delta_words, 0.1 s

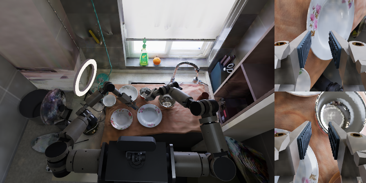R 58 1133 603, -28 90 34, 56 -14 82, 23. L -30 1164 517, 66 69 -29, 64 -72 -26, 25. Camera 1238, -2 87 50, 100 2 0

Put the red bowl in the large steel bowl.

R left 33 down 1 away 20 tipaway 2 ccw 3 tipleft 5 open 1 L right 0 tipaway 0 open 1
